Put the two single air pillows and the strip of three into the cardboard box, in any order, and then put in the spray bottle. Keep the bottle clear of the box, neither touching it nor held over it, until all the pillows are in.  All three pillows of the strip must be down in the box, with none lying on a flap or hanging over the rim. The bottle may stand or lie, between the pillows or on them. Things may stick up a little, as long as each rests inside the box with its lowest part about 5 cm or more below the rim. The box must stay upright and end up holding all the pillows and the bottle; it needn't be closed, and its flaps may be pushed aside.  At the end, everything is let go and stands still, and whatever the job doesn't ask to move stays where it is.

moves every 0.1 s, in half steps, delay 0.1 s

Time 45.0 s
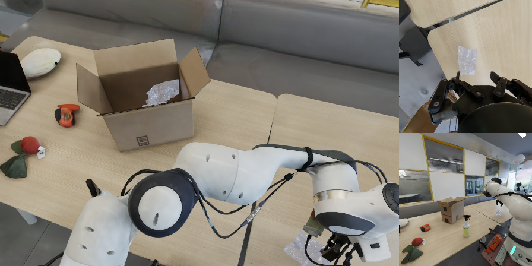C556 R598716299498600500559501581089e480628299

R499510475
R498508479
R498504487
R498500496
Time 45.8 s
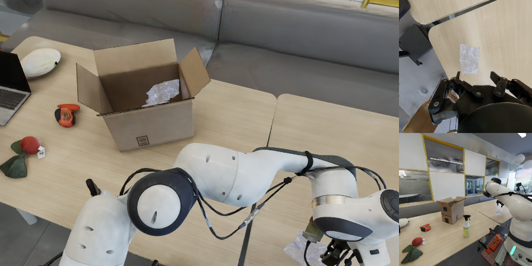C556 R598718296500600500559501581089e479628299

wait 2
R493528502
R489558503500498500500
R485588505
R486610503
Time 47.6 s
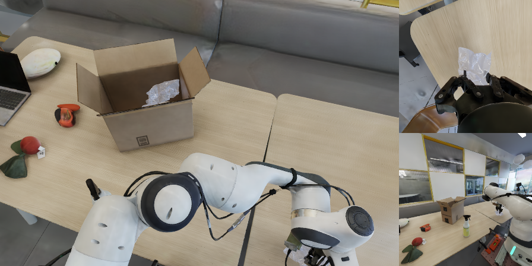C556 R594745296500600499558501581050e480639302

R507510501501498501460
R503508500500500500465
R500506500499500501475
R499506501499500501479
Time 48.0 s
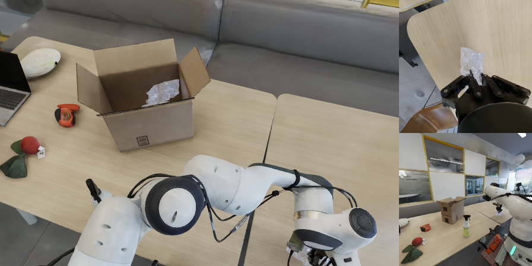C556 R595746296500600500558500582021e482640301

R497504500499500501479
R497502500500500500479
R496500499
R496500499
R494470500
R493442502
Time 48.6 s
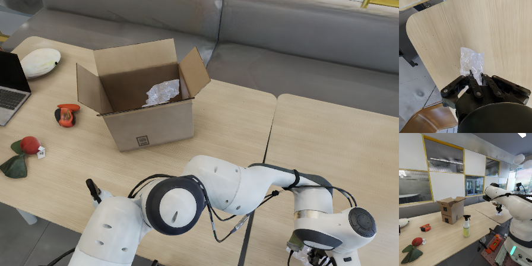C556 R596747297500600500557500582021e482640301

R478392518
R457350534500498503490
R419334564500494503490
R386336588502492504490
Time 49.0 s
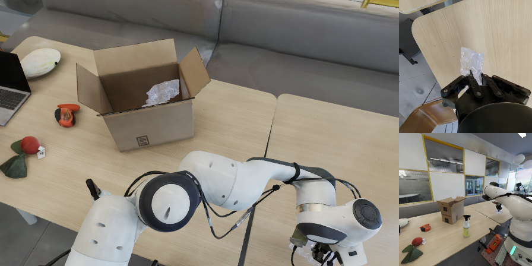C556 R596736300502600499555500583021e478636302

R360352602500490506490
R347368604500490506490
R345380599499488507490
R348384594500488506490
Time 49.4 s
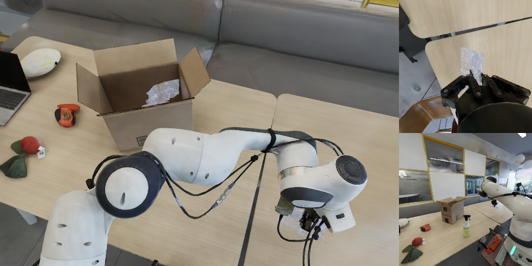C556 R581715318502600500548499588021e462625305

R354384591500486506490
R358382589500486506490
R361382589499484507490
R362382587499484507490
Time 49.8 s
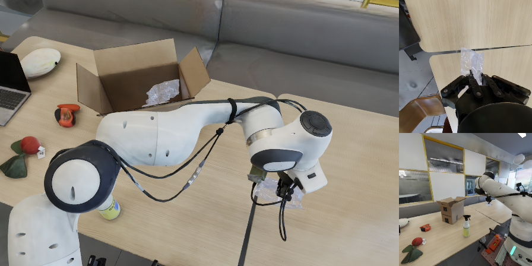C556 R562700337503600500538499593021e445617305

R365382590499482507490
R368380593500482506490
R372380594499482504490
R372378594499482504490
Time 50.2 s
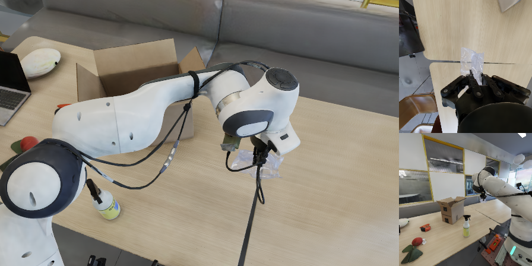C556 R542685354502600501526499597021e433611301

R374382596497480506490
R374384596497480506490
R374390598496480504490
R374396601497482503490
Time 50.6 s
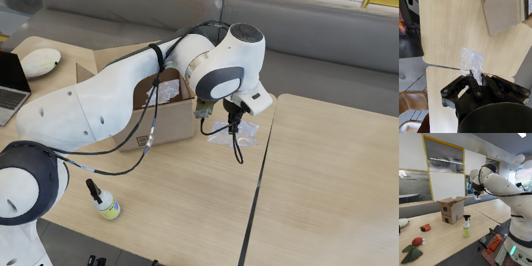C556 R523670373501600501512499599021e427608299

R371404604496482502490
R370412608496482502490
R370422611496482502490
R373428614497482500490
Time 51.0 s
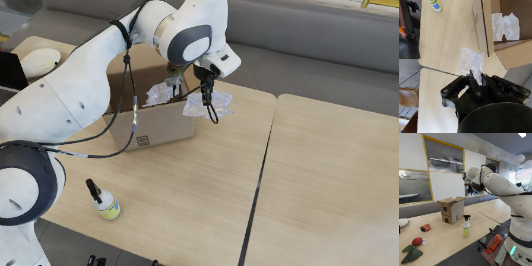C556 R503659392501600502499498600021e427608299

R376438617506484497490
R377446621513486495490
R377476624518486495490
R378502629521488495490
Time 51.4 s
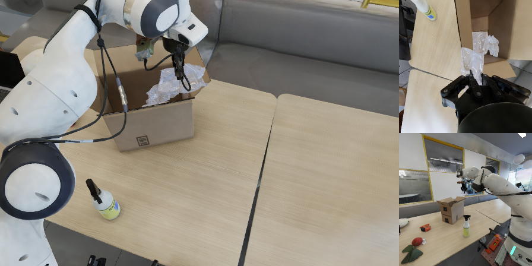C556 R482651411501600507487493599021e430611301

R401560621517490494490
R422608608513490495490
R459652579501494496490
R487676556496496496490
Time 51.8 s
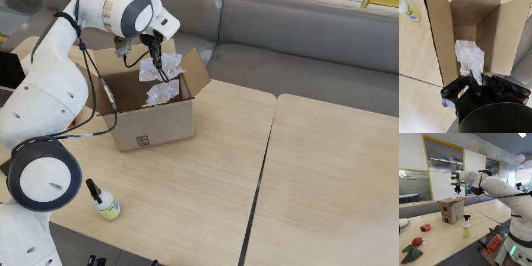C556 R465660428501599516479484596021e430618305

R503674535491500498490
R509662522490502499490
R506636514493502499490
R503616511494502500490
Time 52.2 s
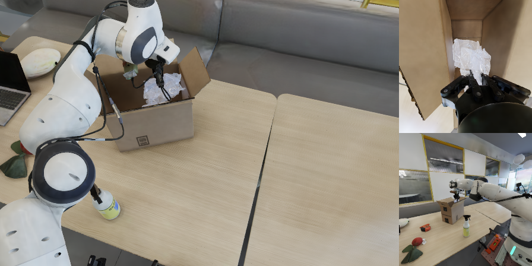C556 R464689433501599511477490597021e430631310

R498592509
R496576507
R496552507
R497538506500500500490
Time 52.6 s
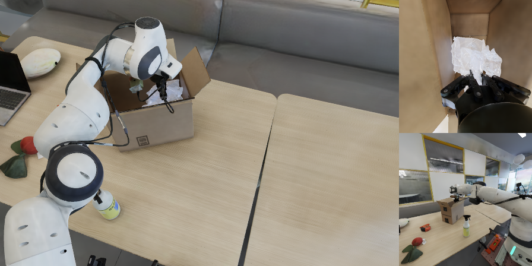C556 R464706434501600508477492597021e431638312

R497518503500500500540
R500504503500502500540
R499494504501500501540
R497492506503500500540
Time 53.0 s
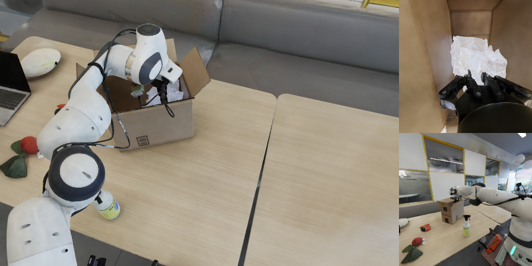C556 R464710433501600507477493597036e431641312

R497492506503500500538
R496492504500500500528
R496492502500500500519
R497494500500502500509
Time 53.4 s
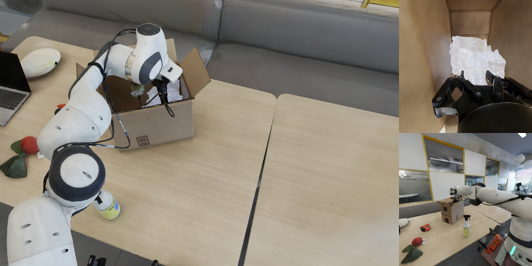C556 R464710434501600508477492597073e431641312

hold
hold
hold
hold
hold
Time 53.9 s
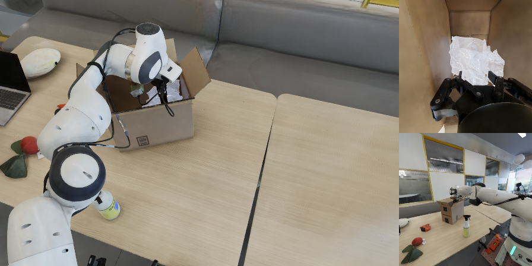C556 R464710434501600508477492597078e431641312

hold
hold
hold
hold
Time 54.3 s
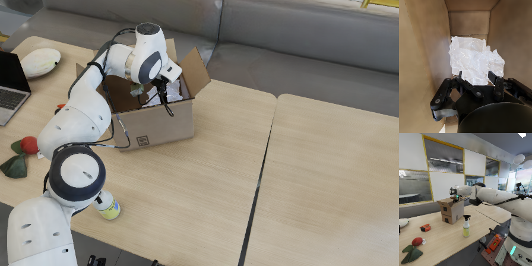C556 R464710434501600508478492597078e431640312

hold
R499468499
R499440499501500501500
R497388503506496500500
R496348504508492500500
R491320495508474497500
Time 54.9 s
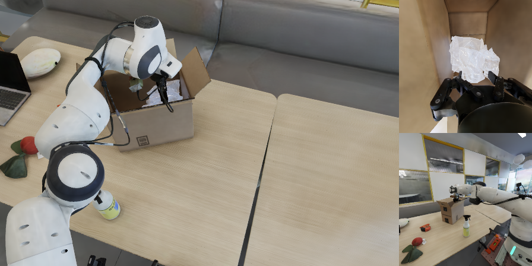C556 R465701435502599510478490597078e432637312

R487306485508456494500
R475320450500438492500
R463336419491426489500
R444392375481416491500
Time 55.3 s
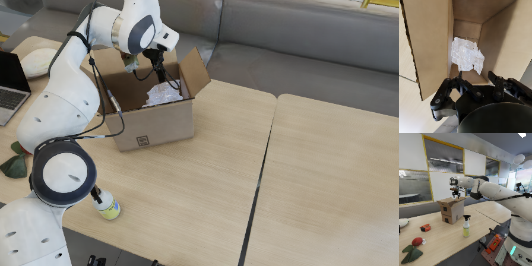C556 R462672433501599515459487590078e430625308

R430440343474410493500
R421490321476406494500
R416522308477402495500
R416544299483398498500
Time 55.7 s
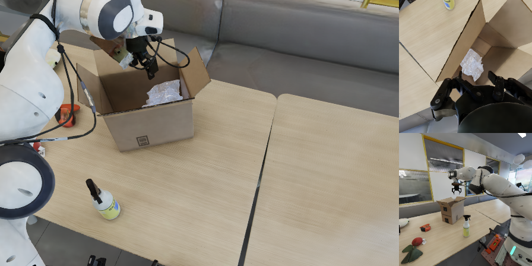C556 R452658414501600505424497565078e417611297

R419552299490396502500
R421560299494396503500
R423566301499396504500
R423570303499398504500
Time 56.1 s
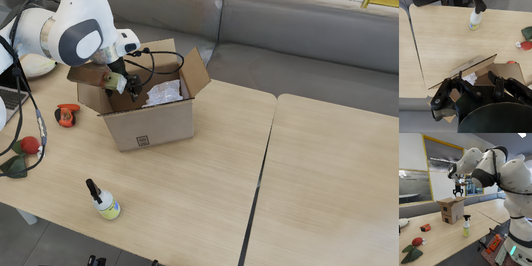C556 R439661388502600500402502521078e399599274

R423574309500400503500
R431574324501410501500
R440568341503420500500
R455558366504434496500
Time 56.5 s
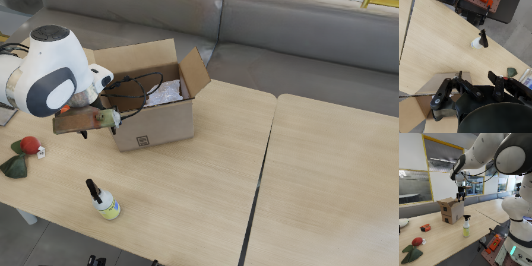C556 R425670359498600498403497475078e392590247

R466548387505444494500
R480536413510458493500
R485526431511466491500
R494516454512478492500
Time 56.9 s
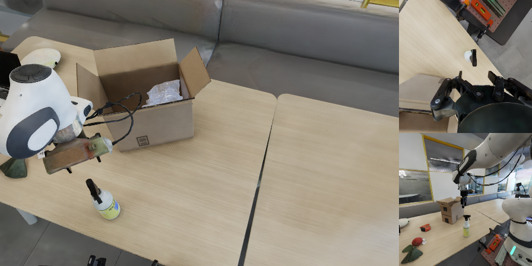C556 R417678340496600494412494452078e391589229

R499508469512484492500
R507500490512490492500
R510496504512492492500
R512492511513492495500
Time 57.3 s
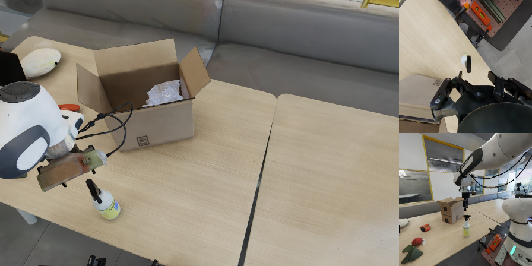C556 R415680333498600495415496448078e389592221

R510492515511492497500
R510492515511492497500
R509492517510494495500
R506494514508494497500
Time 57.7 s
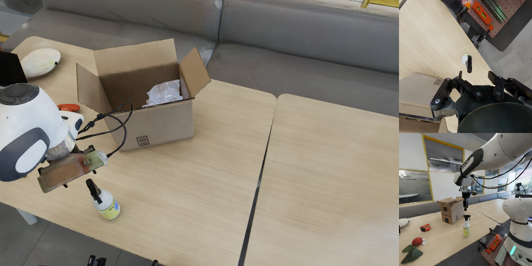C556 R416680333499600497416497446078e388593220

R503496508506496497500
R502498504
hold
hold
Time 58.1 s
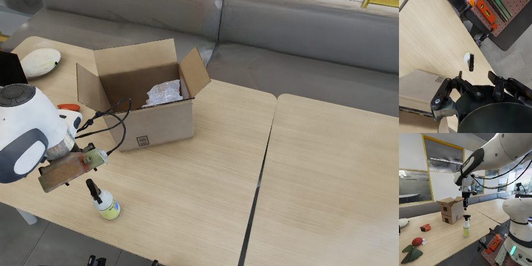C556 R416680334500600500417500445078e388593219

hold
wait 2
R501524499
R504548498
R504576498
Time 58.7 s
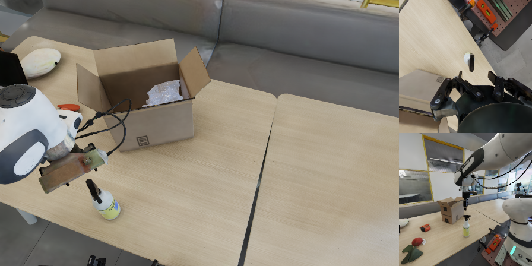C556 R416680334500600500417500445078e387594219

R503594497
R503596500
R503588503
R500576506
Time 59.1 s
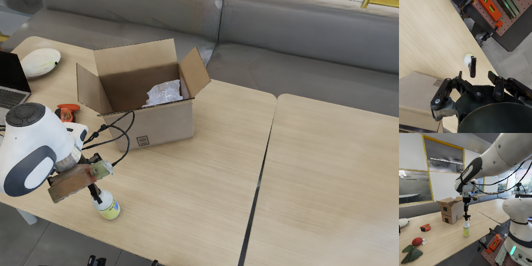C556 R417692333501600501417502445078e386594220

R499568507
R496556507
R493546507
R493530507497500503460
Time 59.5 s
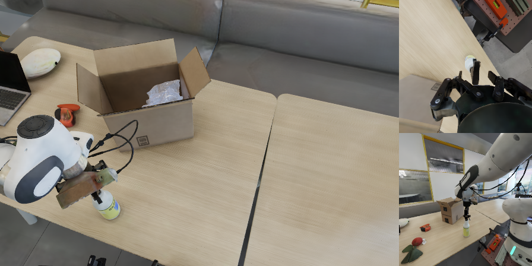C556 R418701333502600501417502445078e385594224

R493518507499500504460
R493512507499500504460
R492510506497500506460
R492510506496500504460
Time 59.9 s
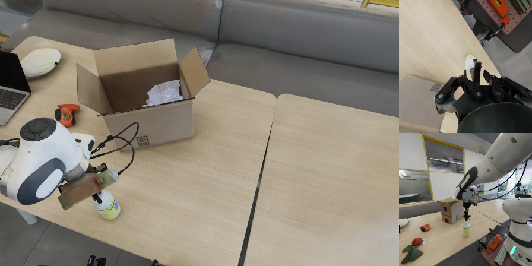C556 R418703333502600501416502445050e385594225

R493510505496500504460
R493508507497500503466
R493504507497498503475
R492502506499498501479
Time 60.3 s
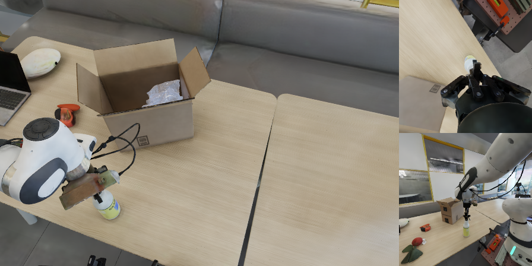C556 R418704333501600500416501445021e386594226

R494502503499498501480
R494502500500500500480
R496502499
R497502497
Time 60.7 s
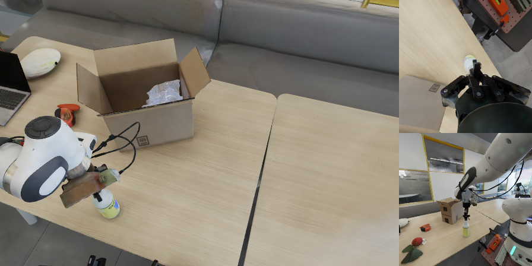C556 R417704334500600500416500445021e387593227

R497472497
R499442499
R499388504
R502336510
R506298520
R507280525500502494490
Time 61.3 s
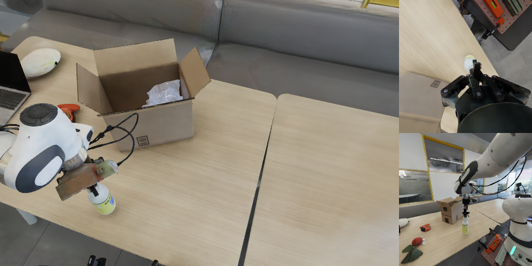C556 R417692336497600500417498444021e388592226

R505276527500504492490
R504276525500506492490
R507278528497506492490
R510278528497506492490
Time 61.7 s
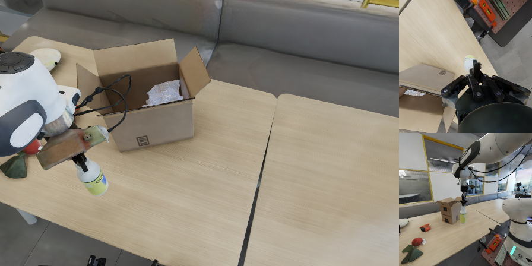C556 R417663343497600501418498443021e390591226

R509282541495506493490
R506286552496506496490
R507296575494506497490
R506306593494506497490
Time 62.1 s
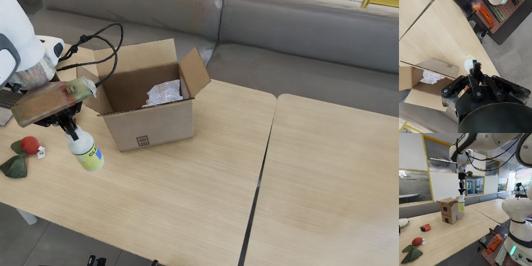C556 R419634351499600503418501443020e394588235

R507332610496506499490
R502370583497506500490
R499388572
R495406550
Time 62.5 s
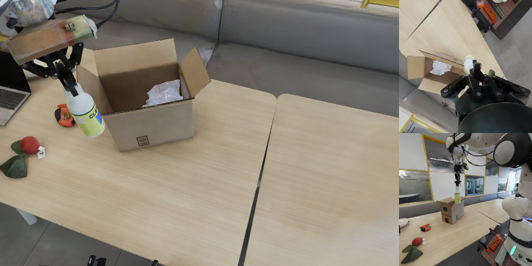C556 R422615369498600503418500443020e408583255

R498422582507504495490
R503436620517506494490
R502486649520506494490
R505540663518508489490
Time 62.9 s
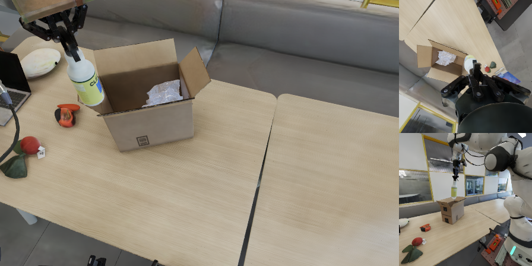C556 R425600384493599513418502443020e419585269

R502612654507508487490
R494664645498506485490
R486700615487504485490
R484712594481502485490
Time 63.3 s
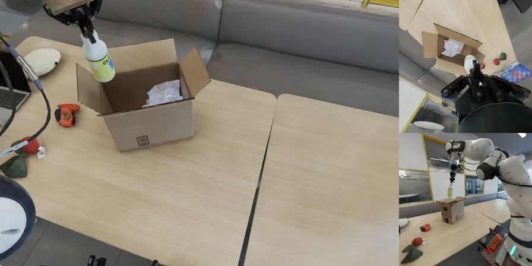C556 R428609406493597522416506445020e422593283

R484718570477500487490
R485716557475500488490
R488720546476500491490
R489722539476500491490
